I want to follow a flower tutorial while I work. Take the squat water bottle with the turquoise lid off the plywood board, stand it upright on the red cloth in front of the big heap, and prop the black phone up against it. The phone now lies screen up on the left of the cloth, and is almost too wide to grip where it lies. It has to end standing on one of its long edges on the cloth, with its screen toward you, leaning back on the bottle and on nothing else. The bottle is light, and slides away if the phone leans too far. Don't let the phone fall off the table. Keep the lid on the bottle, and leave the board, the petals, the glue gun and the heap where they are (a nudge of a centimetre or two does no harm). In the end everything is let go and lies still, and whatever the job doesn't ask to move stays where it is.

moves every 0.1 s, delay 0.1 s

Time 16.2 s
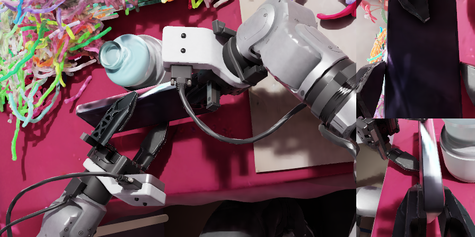C564 R424666268419548467484537592013e492635250 L413666266550527582507593465079e399642187

L498499494
L498496488
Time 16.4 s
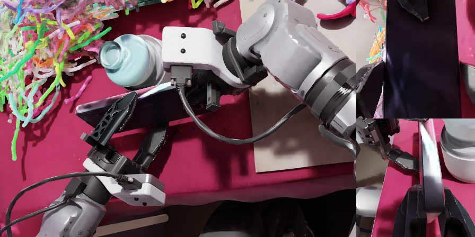C564 R424666268419548467484537592013e492635250 L413666266550528582507593465079e399642186

L497493482
L495491479
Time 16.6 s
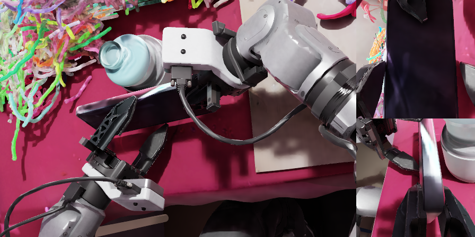C564 R424666268419548467484537592013e492635250 L413666264550528582507593464080e399641185

R500501502 L494485484
R500503502 L493481490
